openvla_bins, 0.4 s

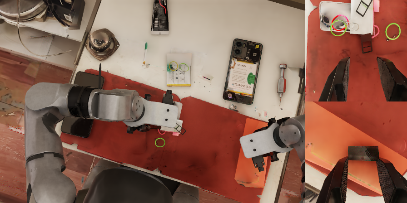R 247 105 904, -28 26 92, -28 -94 18, 32. L -8 46 898, 26 23 94, -16 97 -19, 33. Camera 932, 0 -19 -98

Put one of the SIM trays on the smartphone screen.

128 128 128 128 128 128 96 129 128 127 129 128 129 100
